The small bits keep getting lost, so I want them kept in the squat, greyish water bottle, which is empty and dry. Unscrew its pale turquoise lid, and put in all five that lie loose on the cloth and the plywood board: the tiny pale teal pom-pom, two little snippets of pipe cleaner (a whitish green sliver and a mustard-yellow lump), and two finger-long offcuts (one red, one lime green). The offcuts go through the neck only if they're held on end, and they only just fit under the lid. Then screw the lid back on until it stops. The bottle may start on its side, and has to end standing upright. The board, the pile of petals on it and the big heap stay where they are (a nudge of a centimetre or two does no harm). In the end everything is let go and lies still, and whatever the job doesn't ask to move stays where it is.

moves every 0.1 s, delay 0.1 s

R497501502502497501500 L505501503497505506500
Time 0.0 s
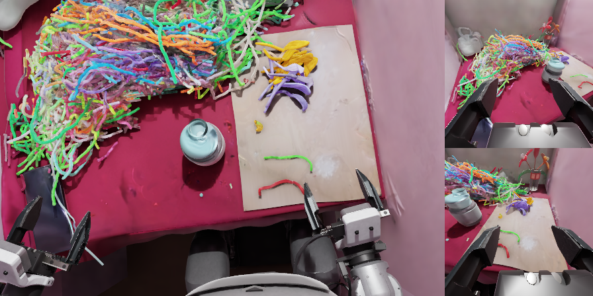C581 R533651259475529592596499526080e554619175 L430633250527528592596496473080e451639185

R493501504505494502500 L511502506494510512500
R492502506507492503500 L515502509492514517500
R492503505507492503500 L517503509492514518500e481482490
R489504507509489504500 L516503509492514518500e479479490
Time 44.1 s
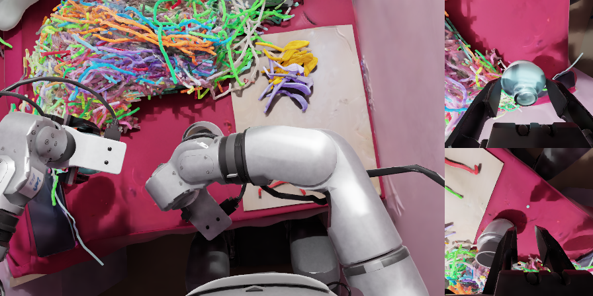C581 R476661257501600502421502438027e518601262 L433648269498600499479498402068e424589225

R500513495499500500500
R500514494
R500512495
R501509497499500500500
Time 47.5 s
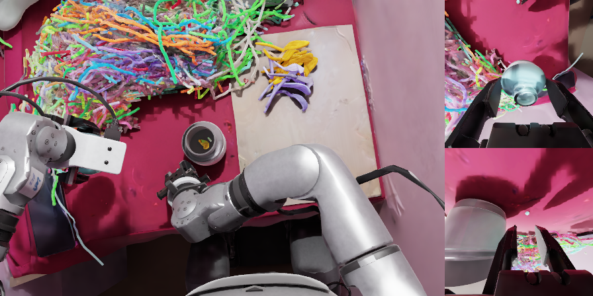C581 R465671266467581548419502441026e518611259 L433648269498600499479498402068e424589225

R499511500
R498506501
R499506500500499500500
R499507500
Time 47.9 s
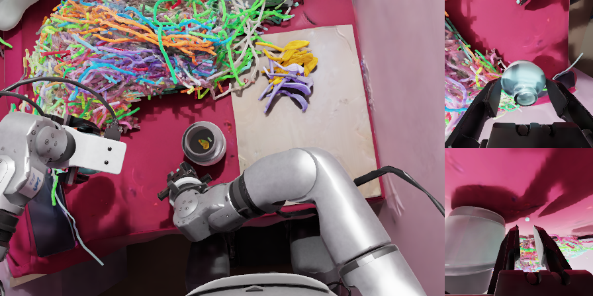C581 R465674266466581548419501441022e518613258 L433648269498600499479498402068e424589225

R499509499
R499508501500499499500
R499506500
R500503500
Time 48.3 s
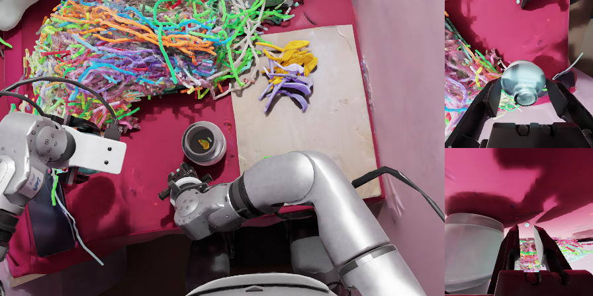C581 R464677266466581547420501440022e517614257 L433648269498600499479498402068e424589225

R500502499
hold
hold
hold
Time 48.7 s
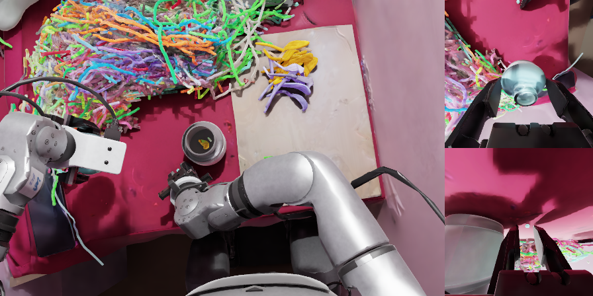C581 R464677266466581547420502440022e517614257 L433648269498600499479498402068e424589225

hold
R501501499
hold
R501500499500500500485
R501500499500500500485
R500500499500500500494
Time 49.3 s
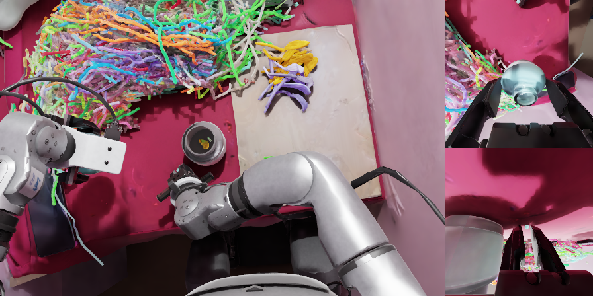C581 R465677266466582547420502440006e517614257 L433648269498600499479498402068e424589225

hold
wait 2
R501480501498501499500
R501460501497503498500
R502450499492508496500
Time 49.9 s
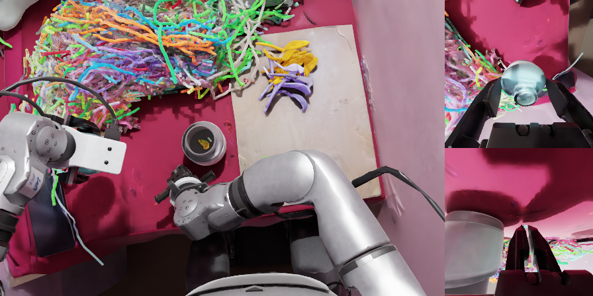C581 R465673267467582547420502440006e517612258 L433648269498600499479498402068e424589225

R505452498488513494500
R509458499485515493500
R512460502485516494500
R514466505485517496500
